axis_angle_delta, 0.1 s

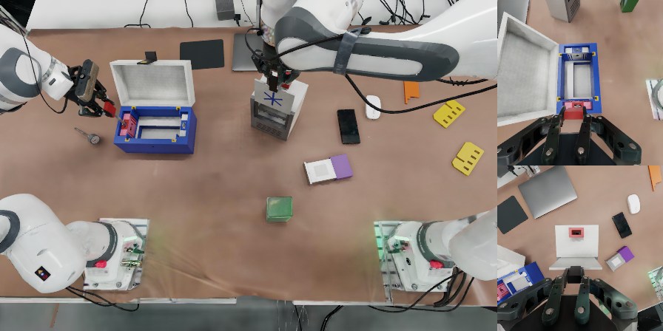R 433 -30 335, 0 0 -100, -44 -90 0, 27. L 436 529 201, 3 -29 -96, -100 2 -3, 36. Camera -16 32 933, 31 2 -95, 0 -100 -2

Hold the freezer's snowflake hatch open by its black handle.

right position: 0.0 0.0 0.0; rotation: 0.24 -0.94 0.23 0.1; gripper: 0.0
left position: -0.1 -0.1 -0.8; gripper: 0.0
